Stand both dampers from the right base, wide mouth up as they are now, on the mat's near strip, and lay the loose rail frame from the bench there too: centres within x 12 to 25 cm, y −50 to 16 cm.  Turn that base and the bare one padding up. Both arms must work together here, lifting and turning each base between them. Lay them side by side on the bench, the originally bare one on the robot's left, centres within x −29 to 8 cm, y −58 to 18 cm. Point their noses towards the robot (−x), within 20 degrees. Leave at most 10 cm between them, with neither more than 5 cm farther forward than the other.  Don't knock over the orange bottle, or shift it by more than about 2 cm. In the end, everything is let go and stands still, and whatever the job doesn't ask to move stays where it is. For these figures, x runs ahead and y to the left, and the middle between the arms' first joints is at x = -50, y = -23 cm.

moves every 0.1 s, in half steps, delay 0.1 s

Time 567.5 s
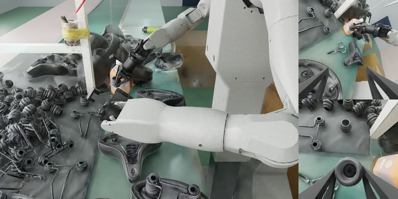C530 R456643544437578495491500600049e564586624 L472623456496537593554423533076e575596366

R424504486e466532454
R430514484
R436524482
R442534488
R446540492
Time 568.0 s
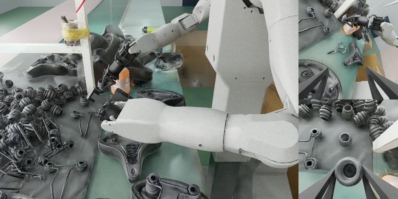C530 R439648542437577495491500600049e556592614 L472623456496537593554423533076e575596366

R464548492
R480550494e498526468
R490540494e504524476
R498534494
R502532494
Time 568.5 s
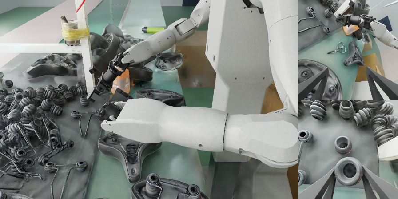C530 R432659542436577495491499600049e553596607 L472623456496537593554423533076e575596366

R498524496
R496520498
R496516498
R496512496
R498506496
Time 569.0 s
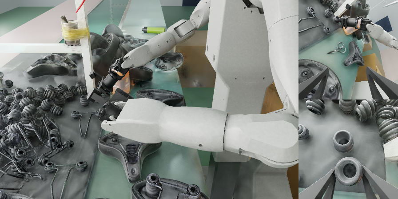C530 R432664542436577495492499600049e553598605 L472623456496537593554423533076e575596366

R498506496
R498508496
R498510496
R500506494
R500500494
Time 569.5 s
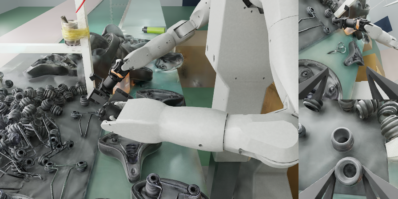C530 R431667542436577495492499600049e552598605 L472623456496537593554423533076e575596366

R500498496
hold
hold
R498498498498500502528
R500498500500500500528
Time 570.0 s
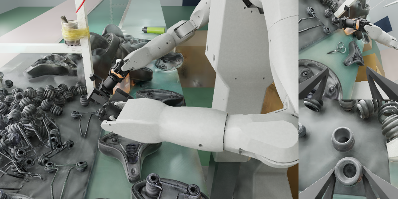C530 R431667541436577495492500600049e553598604 L472623456496537593554423533076e575596366

R500500502500500500526
R500500500500500500507
hold
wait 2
R504482502 L506500504
R506462502 L512502508502498498500
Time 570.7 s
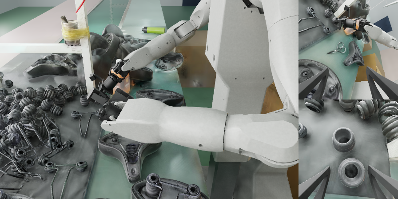C530 R431666541436576494491500600075e553598605 L472623455496537593554423533076e575596366

R510440498 L518502512504496498500e510484480
R508428506502498500500 L528504518506496496500e512476474
R508422512 L532506514504496494500
R508448508 L512500500
R518456502504482496500e508480528 L520502512504496498500e508478478
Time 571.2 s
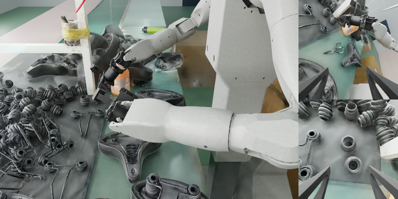C530 R434651539436576493490500599075e554594610 L475623458492534594551421533076e578593363

R532454498508468492500e504462544 L534506522506494496500e512474472
R538460504510462492500 L542504520504494494500
R528466512512462496500 L536502516504492494500
R526474512512462496500 L540506524508492494500
R530478510512464494500 L544510530508492492500e522486484
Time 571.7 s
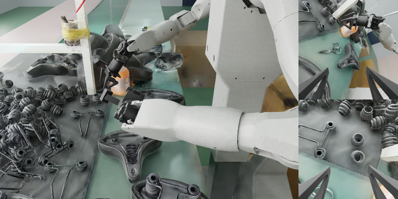C530 R443645537446581479458495591075e553585619 L482624462487530594546418533076e583591359

R532476504510464492500e478430544 L544514530508492492500e518484482
R528472504510462494500e474424542 L542510524506494494500
R526468506512458494500e472424538 L526502516506490498500
R522464512514458496500 L534510524508490494500
R520466512512460496500 L544514530508492492500
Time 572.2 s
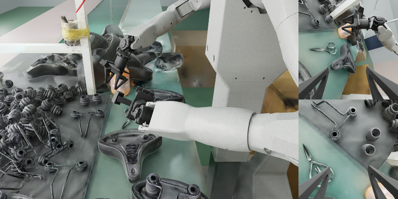C530 R454643536462587470429494570075e549572627 L490626469480525595540414531076e589590358

R522472508510462496500 L544520532508492490500e530508506
R524480504510464496500 L538514532510492492500
R526484502510464496500e474444514 L536514530508492492500
R526486502510462494500e470444510 L534516530508490492514
R526482500510458494500e470446506 L534518532510490492514
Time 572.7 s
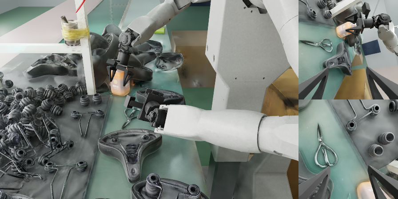C530 R462641535476591467412494546075e545562630 L498630475475521595533410528078e595592360

R522478502512456496476 L534520532510490492508
R518478500510460498476 L534522532510492492500
R520484496508462496487 L532520534510492492500
R526492494508462494500 L528522532510490492500
R528498496510462494500e488500492 L526524532508490492500
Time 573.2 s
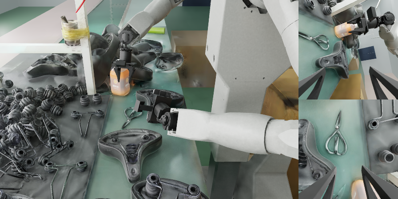C530 R471640537496596471400498509051e539553631 L505635482467514593525406523088e603597365

R528498490508462494500e490512488 L528526532508490492500
R532502486508462494500 L526528532510490492500e538526536
R546514490510460490500 L524528530510490492500e538526538
R538508490508460492500e490516486 L524530532508490492500
R526498490506460494500e492524486 L520530530508490494500
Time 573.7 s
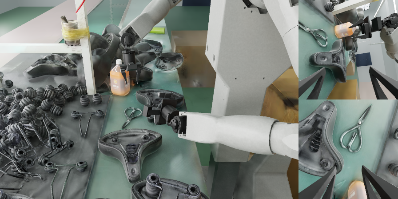C530 R481641536512597481404507474051e536553628 L510641489460510591517403518088e610603372

R526502490506462496500 L520530530508490494500
R546520494510466490500 L518528528508492494500
R532512492506476492500 L516520522506496494500
R512500490502480498500e502528488 L510516516504496496500
R502494492502482500500e506530490 L506512512504494498500
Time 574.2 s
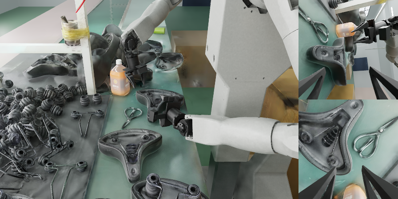C530 R486642535520598490414513451051e534556625 L513647495455508589512402514088e615607379

R516504494504482496500 L508512512504496498500
R534518496504484492500 L510514514504496496500
R522512494502486496500 L510512512
R508500496502488498500e504518494 L508510512504496498500
R508498496502486498500e504520492 L510510512
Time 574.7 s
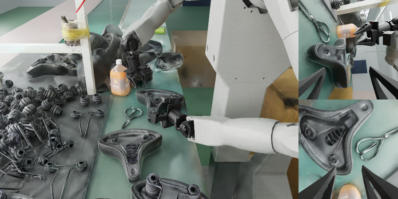C530 R489643535523597496421517441051e534559624 L514650497452506587510401512088e617608382

R510504492500490498500 L508508510
R516510496502496496500 L506504506
R508504498
hold
hold
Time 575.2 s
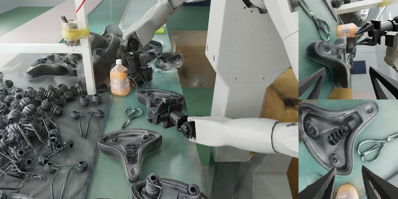C530 R491644534525597498424518437051e534562623 L515651498451506587509401512088e618609383

hold
R500510498
R504520498
R508540498
R512554500
R516546500e516534494
R516538498e518532494
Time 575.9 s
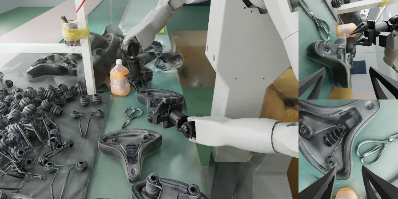C530 R492651534524597498424518438051e535564621 L515651498451506587509401512088e618609383

R514534498
R512534500
R506524500
R506520498
R506516500
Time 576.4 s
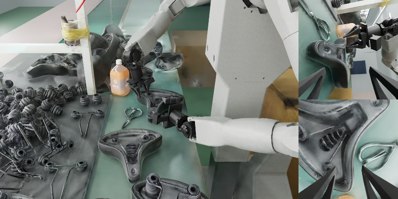C530 R493657533524597498424518438051e537569620 L515651498451506587509401512088e618609383

R506516500
R506516500e512516498
R506518500e512516498
R512518498
R510512500500500498460
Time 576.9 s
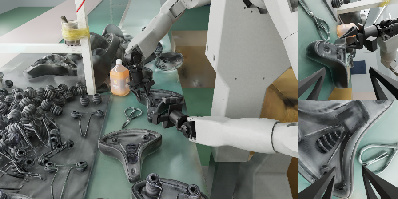C530 R495660534525597498424518438051e538571620 L515651498451506587509401512088e618609383

R502504500500500500460
R500502500500500500461
R502502502500500500481
R502500502500500500482
R504502502500500498482
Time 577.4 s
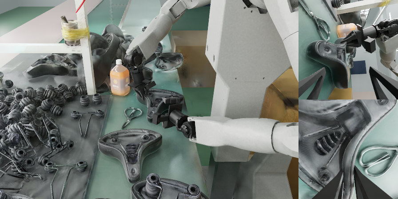C530 R494661533524597497424517437019e540571621 L515651498451506587509401512088e618609383

R502502504
R502502502
R502502502
R502502504
R502502504
hold
R502502504
R504502502
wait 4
R504494508494502502490
R504486512488504504490
R510474520476512510490 L494500508
R516462532470518514490 L488500516
R522462540470520514490 L478500534
R526468542474520512490 L468496548502502498500
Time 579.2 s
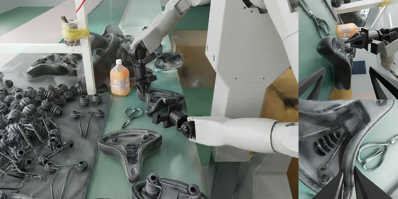C530 R495655537513597477417498444019e549567629 L514651500451505587509401511088e617611386

R526478532480518508490 L462494556
R524484522486514504490 L466494552
R514488512492508502490 L476496536
R506488502494504502490 L482500530
R502490496494502502490 L486502526
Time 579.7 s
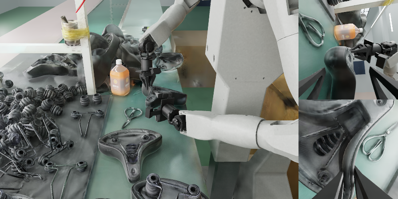C530 R500653543506594468412490453019e561561638 L507650511451504587509401510088e612616394

R500488496494502502490 L488504524
R500488494 L488498522e496512526
R498490498 L490498520e498510524
R496490496 L494498514
R498490494 L494498512
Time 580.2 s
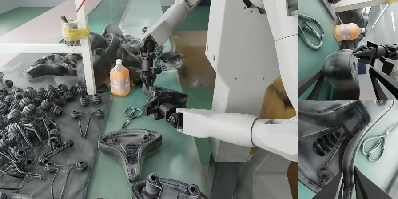C530 R500653543506594466412489454019e562560639 L505652515452506587508401511088e610618399

R498490494 L494500512
R496490494 L490498516
R496490494 L494498514
R496490494 L498498508500500502460
R496490494 L500500502500500500460
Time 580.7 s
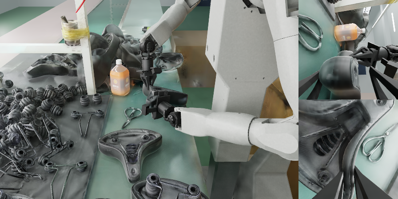C530 R500652543506594466412489454019e562560639 L504653517451507587508401513076e609619401

R496492494 L500494502502502500460
R496492496 L500486506502502502460
R496494496 L502488506502502502460
R496494496 L502488504502502502460
R496496496 L502488504
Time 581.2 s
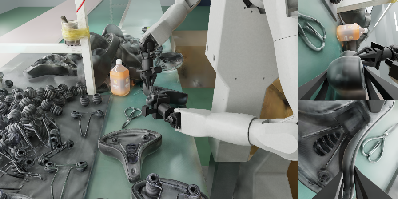C530 R500651542506594465412488454019e562560639 L503653517451508587508401514065e609619401

R496496496 L500490504
R496496498 L500490504
R496496498 L502488504
R498496498 L502490504
R498496496 L502490504
R498496498 L502490504
R498496498 L502490504
R498496498 L502490504
R498498498 L502490504
R498498498 L502492504
L502492504
L502492504
L502492504
L502494504
L502494504
L502494504
L502494504
L502494504
L502494504
L502494504
L502496504
L502496502
L502496502
L502496502
L502496502
L502496502
L502496502
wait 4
R498494500496502504490 L498488502498500502490
R496486500492502508490 L496480502496502506490
R490470500484504516490 L488456504486504514490
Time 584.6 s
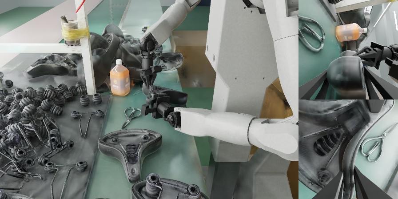C530 R500650543504593463412486455019e564558640 L503652517452508587511402515065e608619400

R486456500478506522490 L484440504480504520490
R482444500474508528490 L480424506476506526490
R484444504474508530490 L480422506476506528490
R482446504472508530490 L482426504474506528490
R482446504472508528490 L482426504474506528490e468496488
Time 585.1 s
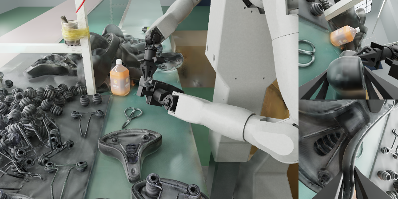C530 R497639543484583447416461464019e573551645 L499636518453515587531410532065e602618396

R482448504472508528490 L482428506474506528490e466498492
R482450502474508528490 L480428506474506528490
R484454502474508528490 L482434506474506528490
R482454498472508528490 L484438504474506528490
R480456498472508528490 L484440504474506528490
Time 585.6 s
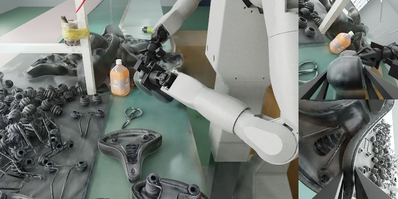C530 R492627544462561431427434481019e581543649 L494619519454524585553431549065e592616393

R480460498472508528490 L482442504474506528490
R478464496472508528490 L482446504474506526490
R478464494472506528490 L480448504474506526490e446494502
R476464490472506528490 L478452502474504528490e446492502
R474466488472506528490 L478454502474504528490
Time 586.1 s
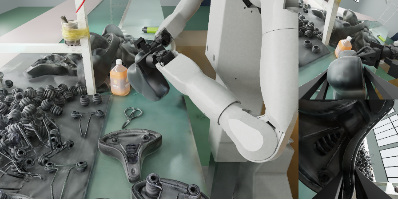C530 R487617543446532422447415503019e583543649 L491604521453532582571459557065e578614391

R472468486472508528490 L476458500474504528490
R470466482470508528490 L474458496472504530490
R470468480470506528490 L474460496474502530490
R468470480470506526490 L472464494474502530490
R466470480472506526490e482566474 L470466494474502528490e414450472
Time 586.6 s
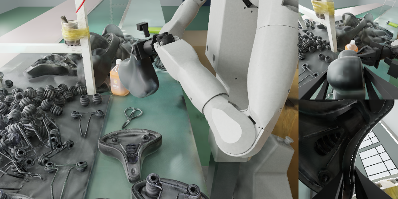C530 R480609540437495422473408528019e579553646 L487592522448539576581496558065e561608390

R464468478470506528490e482574470 L470466492472504530490e408440468
R462468476468508530490e478582462 L470466492470506532490e406432468
R464472472464508528490 L466466490468506532490e408428472
R460470474466508528490 L464466488470504534490e412426472
R456462474468508530490 L460462488470504536490e414420474
